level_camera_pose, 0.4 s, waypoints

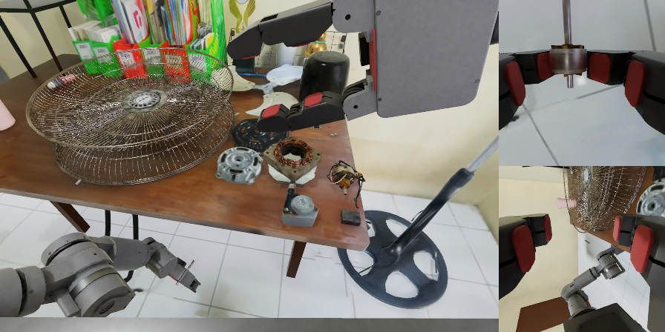R 8 175 368, -91 35 22, 34 94 -8, 106. L -285 1091 401, 5 99 16, 84 5 -54, 20. Base. Camera 401, 0 70 72, 100 0 0
R502544342409535522534594492106 L429773350505599516584505446020 B500500500

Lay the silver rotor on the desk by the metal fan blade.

R502543343409535522534594492106 L430761344509598517583502444011
